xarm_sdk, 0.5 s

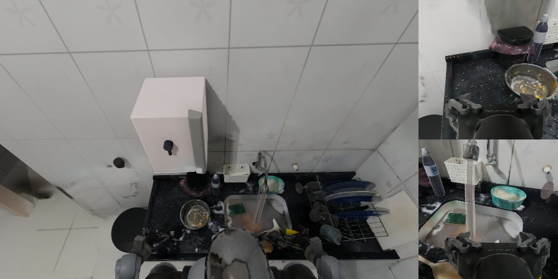R 292 -342 166, 77 22 -60, 27 -96 0, 102. L 300 340 173, 78 -22 -59, -26 -96 1, 102. Camera -67 41 1305, 65 3 -76, 1 -100 -3
right.set_servo_cartesian([292.5, -342.2, 165.9, -179.8, -53.1, 15.8])
right.set_gripper_position(850)
left.set_servo_cartesian([299.7, 339.6, 173.4, 179.3, -53.8, -14.7])
left.set_gripper_position(850)

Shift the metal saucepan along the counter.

left.set_servo_cartesian([331.4, 315.9, 153.0, 176.5, -47.0, -10.8])
left.set_gripper_position(658)
